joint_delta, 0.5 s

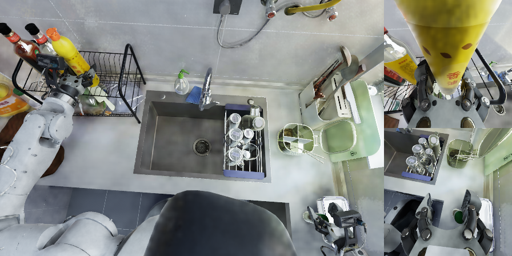R joints -62 48 11 -131 -14 -16 -34, 270 -415 185, 77 35 -53, 41 -91 0, 75. L joints 128 -23 -142 -115 14 13 -18, 487 523 352, 98 12 -17, 12 -99 0, 59. Camera 185 38 931, 31 9 -95, 28 -96 0

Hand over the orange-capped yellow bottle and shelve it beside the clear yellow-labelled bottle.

R507503437499489520478501 L487547552529482566545460
